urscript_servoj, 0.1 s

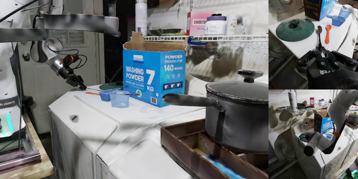R joints -15 24 62 -142 -79 105 -26, 405 182 16, 50 -59 -63, -75 -66 2, 19. Camera -10 -1000 307, 53 81 -24, 84 -55 0
servoj([-0.2639, 0.4198, 1.0792, -2.4719, -1.3844, 1.8269, -0.4622])
rq_move(198)

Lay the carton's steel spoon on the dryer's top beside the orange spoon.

servoj([-0.2451, 0.4381, 1.0546, -2.4441, -1.4047, 1.7939, -0.4338])
rq_move(255)
